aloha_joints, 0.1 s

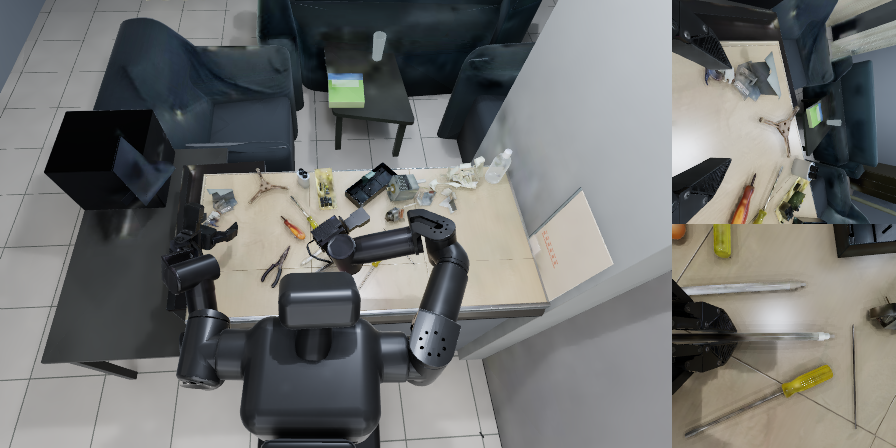R joints -86 -24 108 -117 -164 -62 -81, 396 -68 35, 10 -18 -98, -82 -58 2, 11. L joints -2 11 17 -134 -29 72 -61, 484 333 114, 78 -23 -59, -28 -96 0, 103. Camera -140 -28 1260, 47 -1 -88, 2 -100 2
[-0.044, 0.188, 0.293, -2.345, -0.503, 1.249, -1.061, 1.00, -1.505, -0.410, 1.888, -2.034, -2.861, -1.078, -1.414, 0.11]

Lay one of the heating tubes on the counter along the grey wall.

[-0.044, 0.188, 0.293, -2.345, -0.503, 1.249, -1.061, 1.00, -1.563, -0.426, 1.860, -2.075, -2.871, -1.088, -1.457, 0.02]
